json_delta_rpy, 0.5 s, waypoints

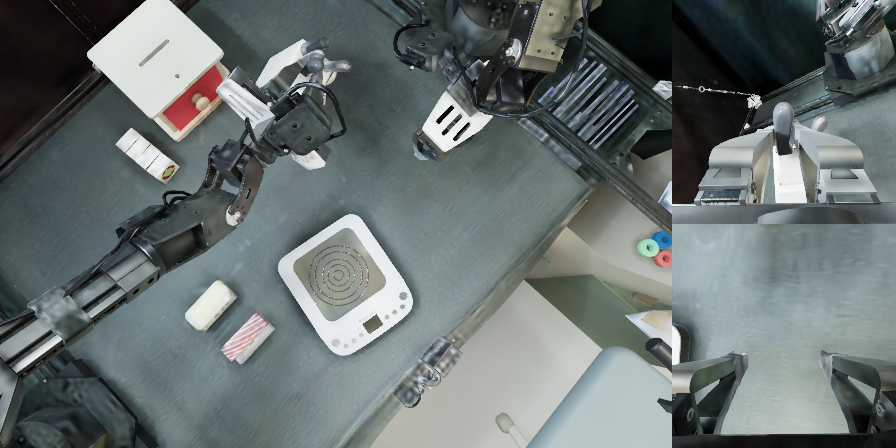R -79 -240 89, 19 21 -96, 0 -98 -21, 61. L 89 -156 195, 26 -95 -18, -82 -12 -55, 13. Camera -137 24 710, 12 -11 -99, -72 -69 -1

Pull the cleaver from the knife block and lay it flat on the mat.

{"right": {"position": {"x": -0.1, "y": 0.0, "z": 0.0}}, "left": {"position": {"x": -18.4, "y": -3.3, "z": 33.8}, "rotation": {"roll": -1.3, "pitch": 0.5, "yaw": -0.4}, "grip": 0.00}}
